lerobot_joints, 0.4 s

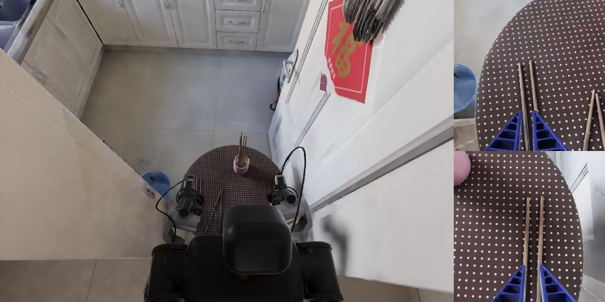R joints 3 -14 11 -136 -6 91 -77, 325 -205 110, 53 4 -85, 7 -100 0, 17. L joints 12 15 -13 -141 2 79 77, 330 200 131, 64 -6 -76, -9 -100 0, 13. Camera 37 37 1314, 39 0 -92, -2 -100 -1
{"right_j1.pos": 2.8, "right_j2.pos": -13.9, "right_j3.pos": 11.1, "right_j4.pos": -135.7, "right_j5.pos": -5.6, "right_j6.pos": 91.3, "right_j7.pos": -76.7, "right_grip.pos": 16, "left_j1.pos": 11.6, "left_j2.pos": 15.4, "left_j3.pos": -12.5, "left_j4.pos": -140.5, "left_j5.pos": 2.5, "left_j6.pos": 78.8, "left_j7.pos": 77.1, "left_grip.pos": 13}

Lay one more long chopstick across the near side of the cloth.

{"right_j1.pos": 2.8, "right_j2.pos": -13.9, "right_j3.pos": 11.1, "right_j4.pos": -135.7, "right_j5.pos": -5.6, "right_j6.pos": 91.3, "right_j7.pos": -76.7, "right_grip.pos": 16, "left_j1.pos": 13.7, "left_j2.pos": 15.4, "left_j3.pos": -11.5, "left_j4.pos": -141.6, "left_j5.pos": 3.1, "left_j6.pos": 77.9, "left_j7.pos": 77.9, "left_grip.pos": 12}
